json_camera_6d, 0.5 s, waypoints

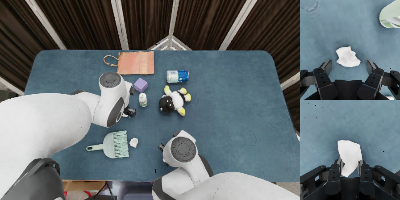R 90 253 777, 0 37 93, 78 59 -23, 28. L -132 67 859, -2 41 91, 95 29 -12, 69. Camera 849, 0 -38 -93
{"right": {"position": [0.090, 0.253, 0.777], "rotation": [0.630, -0.722, 0.284, 0.776, 0.586, -0.231], "gripper": 0.028}, "left": {"position": [-0.132, 0.067, 0.859], "rotation": [0.316, -0.865, 0.390, 0.949, 0.294, -0.115], "gripper": 0.069}}

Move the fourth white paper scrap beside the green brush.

{"right": {"position": [0.089, 0.250, 0.786], "rotation": [0.633, -0.718, 0.290, 0.774, 0.586, -0.239], "gripper": 0.000}, "left": {"position": [-0.130, 0.064, 0.864], "rotation": [0.317, -0.873, 0.370, 0.949, 0.294, -0.117], "gripper": 0.069}}
